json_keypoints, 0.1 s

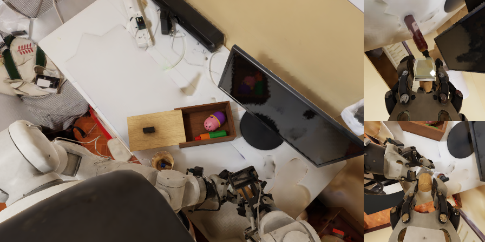R 359 -98 202, 15 46 -88, 97 -26 3, 35. L 372 -74 146, 75 -45 -49, 66 61 44, 47. Camera 200 -2 1041, 17 22 -96, 79 -61 0
{"right": {"points": [341.1, -152.2, 307.2, 332.2, -90.4, 201.0, 385.5, -104.6, 202.7]}, "left": {"points": [282.4, -20.0, 204.6, 394.1, -53.2, 160.4, 349.8, -94.4, 130.7]}}

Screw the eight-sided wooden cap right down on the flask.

{"right": {"points": [339.1, -151.4, 306.2, 346.3, -93.6, 200.8, 365.6, -98.7, 201.2]}, "left": {"points": [282.4, -20.0, 204.4, 380.0, -66.2, 150.7, 363.8, -81.2, 139.9]}}
